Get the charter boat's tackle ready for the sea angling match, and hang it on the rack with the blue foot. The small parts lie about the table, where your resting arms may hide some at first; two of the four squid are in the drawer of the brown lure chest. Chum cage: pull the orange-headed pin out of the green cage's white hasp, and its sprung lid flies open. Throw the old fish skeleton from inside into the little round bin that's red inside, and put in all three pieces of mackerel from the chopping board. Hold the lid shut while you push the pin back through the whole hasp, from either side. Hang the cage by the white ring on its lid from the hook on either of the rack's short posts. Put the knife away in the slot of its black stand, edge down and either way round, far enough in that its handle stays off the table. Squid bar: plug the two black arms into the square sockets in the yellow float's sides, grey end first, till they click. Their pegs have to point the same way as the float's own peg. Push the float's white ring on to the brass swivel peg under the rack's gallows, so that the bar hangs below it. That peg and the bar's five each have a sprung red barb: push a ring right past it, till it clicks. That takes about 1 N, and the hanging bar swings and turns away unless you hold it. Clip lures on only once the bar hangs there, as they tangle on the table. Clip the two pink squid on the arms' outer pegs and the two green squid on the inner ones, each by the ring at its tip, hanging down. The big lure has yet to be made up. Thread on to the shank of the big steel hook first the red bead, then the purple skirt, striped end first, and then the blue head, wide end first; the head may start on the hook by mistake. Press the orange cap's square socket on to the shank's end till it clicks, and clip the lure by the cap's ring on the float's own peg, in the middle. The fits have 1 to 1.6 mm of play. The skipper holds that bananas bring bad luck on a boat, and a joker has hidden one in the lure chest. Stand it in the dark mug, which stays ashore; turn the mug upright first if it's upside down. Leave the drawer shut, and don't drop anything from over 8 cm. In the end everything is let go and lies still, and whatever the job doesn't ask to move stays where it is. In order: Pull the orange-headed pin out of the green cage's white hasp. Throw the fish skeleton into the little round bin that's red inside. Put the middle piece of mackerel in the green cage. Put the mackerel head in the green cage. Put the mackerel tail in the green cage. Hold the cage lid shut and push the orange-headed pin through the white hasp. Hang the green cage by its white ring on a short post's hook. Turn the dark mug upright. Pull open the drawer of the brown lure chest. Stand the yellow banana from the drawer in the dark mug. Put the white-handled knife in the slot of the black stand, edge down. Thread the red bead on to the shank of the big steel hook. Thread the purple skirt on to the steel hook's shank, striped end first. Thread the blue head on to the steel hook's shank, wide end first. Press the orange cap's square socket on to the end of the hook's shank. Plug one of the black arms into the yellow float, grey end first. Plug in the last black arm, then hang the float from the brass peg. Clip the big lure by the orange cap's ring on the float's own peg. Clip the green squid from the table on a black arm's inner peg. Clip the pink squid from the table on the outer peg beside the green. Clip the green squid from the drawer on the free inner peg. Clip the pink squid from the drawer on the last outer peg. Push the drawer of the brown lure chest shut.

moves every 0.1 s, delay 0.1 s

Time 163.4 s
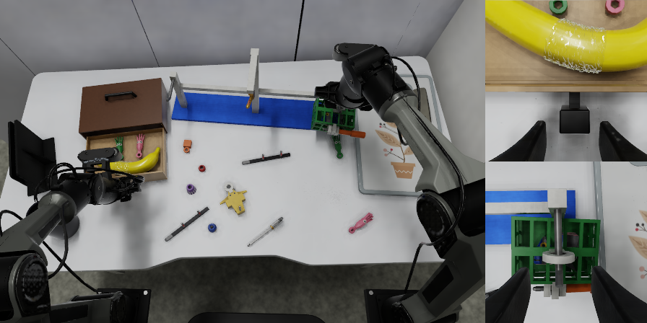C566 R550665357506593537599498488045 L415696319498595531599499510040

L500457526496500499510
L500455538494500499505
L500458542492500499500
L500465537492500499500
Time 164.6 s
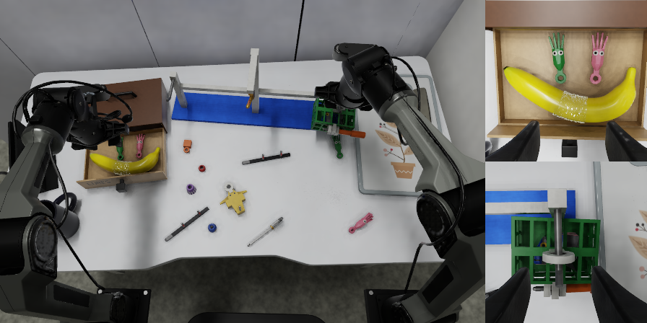C566 R550665357506593537599498488045 L414675340498599517599500511050

L502497503
L502496502
L502496502
L502496503
L501496503
L501496502
L502496502
L501496502
L501496502
L501496502
L501496502
L502496502
L501497502
L501498502
L500498501
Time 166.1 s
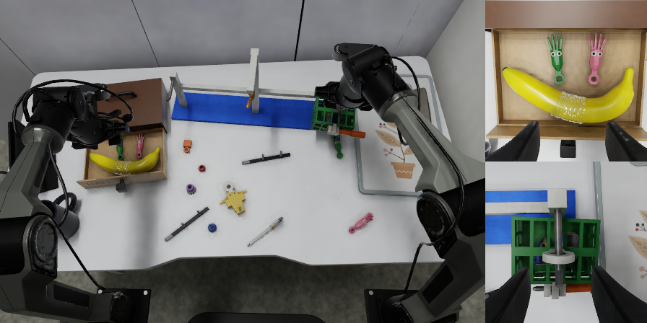C566 R550665357506593537599498488045 L415674340498599517599500511050

L500498501
L501498501
L500498501
L500498501
L500498501
L507506501497508503500
L513514501494516507500
L522525500489527513500
L526533499486533518500
L528536499484537520500
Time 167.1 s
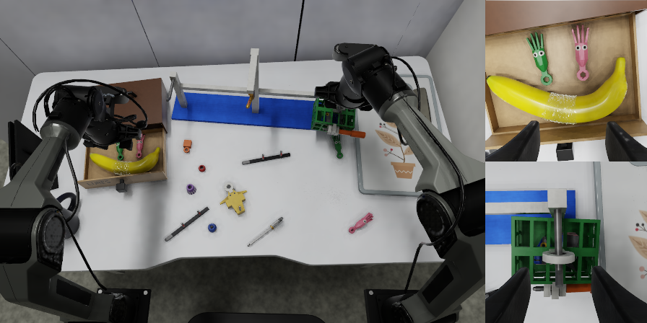C566 R550665357506593537599498488045 L421680340494599510599507491050

L528537499483538521500
L523531500485534518500
L518525500488528516500
L511517500492520512500
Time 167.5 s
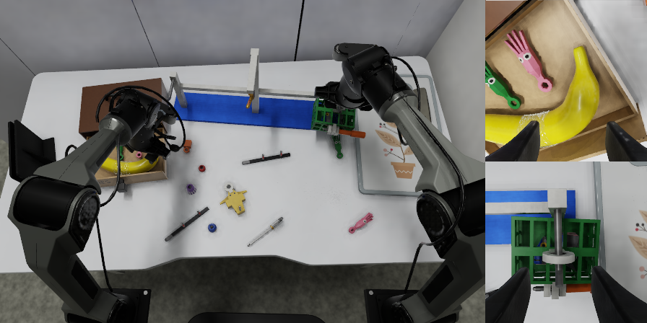C566 R550665357506593537599498488045 L432693340474597498581520445050

L507511501494515509500
L502505501497508505500
L499501501499504503500
L498499501
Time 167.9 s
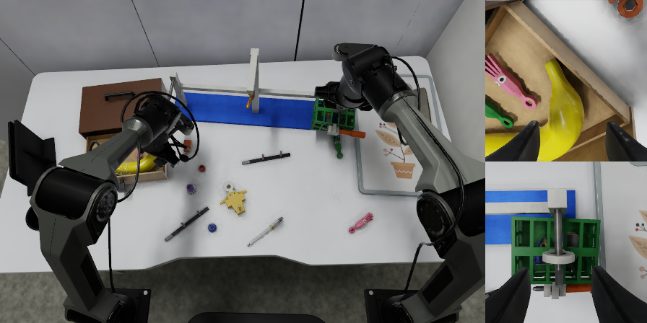C566 R550665357506593537599498488045 L435696339468595496573522435050

L498499501
L498499501
L498499501
L498500501
L498500500
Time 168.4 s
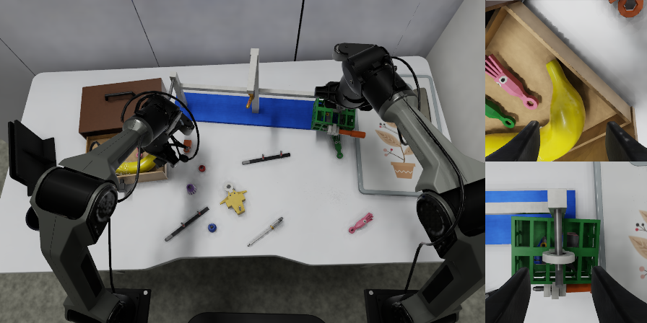C566 R550665357506593537599498488045 L434696340467594497572523435050

hold
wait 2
L495506499499500500500
L491513498498500499500
L489518498
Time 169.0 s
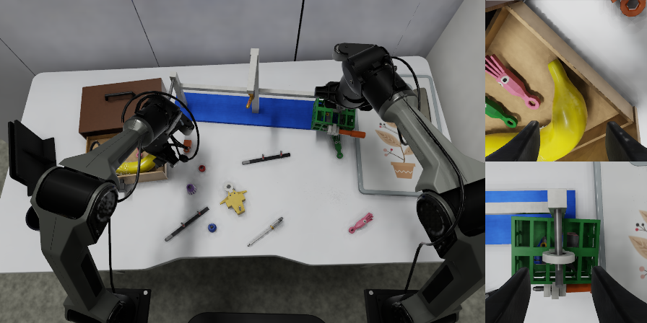C566 R550665357506593537599498488045 L434697339467594496572523435050

L488520498
L490518499
L492515499
L494510500
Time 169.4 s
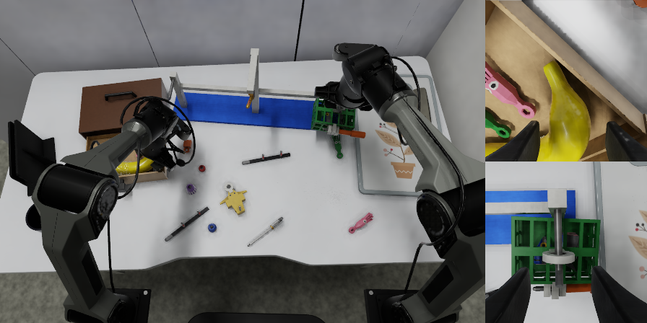C566 R550665357506593537599498488045 L431702339468595496572521434050

L496506499
L497504499500499499460
L497504498500499499460
L497504499500499499466
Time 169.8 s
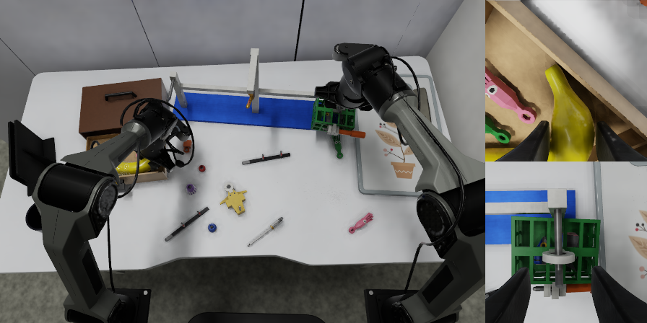C566 R550665357506593537599498488045 L431703339468595496571522433032

L497504498500499499471
L497503498499499499471
L497503498499499499471
L497503498
L497503499
L497500498
L497496499
L497497499
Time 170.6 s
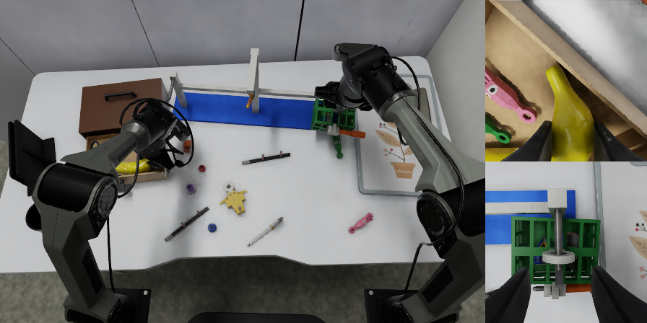C566 R550665357506593537599498488045 L430703339468595496571521433030

L498497498
L499497499
L499497499
L499497499
L500497499
L500497499
L499497499
L499497499
L500497499
L500497499
L500497499
L500497499
L500497499
L500498500
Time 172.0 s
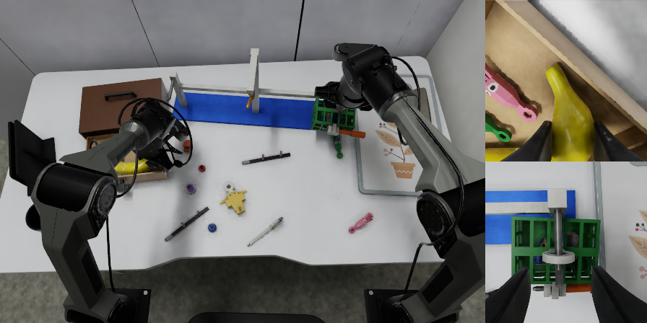C566 R550665357506593537599498488045 L430703339468595495572521434030

L500498500
hold
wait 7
L500491500502500500490
L500482500503501499490
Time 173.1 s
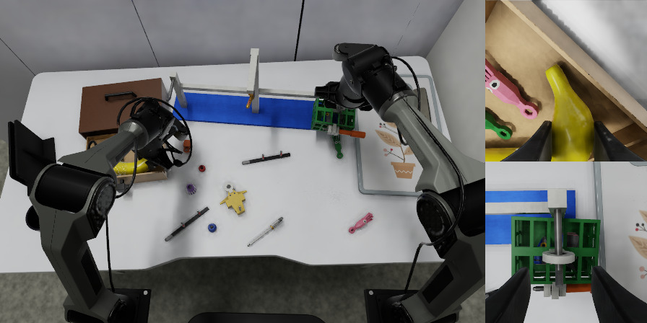C566 R550665357506593537599498488045 L430702339469595496572521434030

L499470500505501498490
L498462499506501498490
L494456497511497495490
L491453495515494492490
